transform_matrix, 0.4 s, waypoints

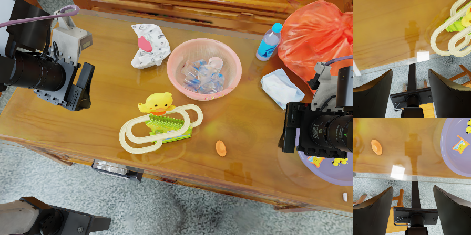R 288 -272 232, 44 4 -90, 9 -100 0, 67. L 287 247 263, 46 -10 -88, -24 -97 -1, 60. Camera 79 -38 705, 42 9 -90, 20 -98 0
right matrix: 0.895 0.092 0.436 0.288 0.081 -0.996 0.044 -0.272 0.438 -0.004 -0.899 0.232; gripper: 0.067
left matrix: 0.855 -0.237 0.461 0.287 -0.215 -0.971 -0.101 0.247 0.472 -0.013 -0.882 0.263; gripper: 0.060

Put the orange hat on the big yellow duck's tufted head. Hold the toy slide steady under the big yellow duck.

right matrix: 0.895 0.044 0.444 0.297 0.040 -0.999 0.018 -0.172 0.445 0.002 -0.896 0.139; gripper: 0.046
left matrix: 0.809 -0.336 0.482 0.287 -0.288 -0.942 -0.173 0.148 0.512 0.001 -0.859 0.215; gripper: 0.038
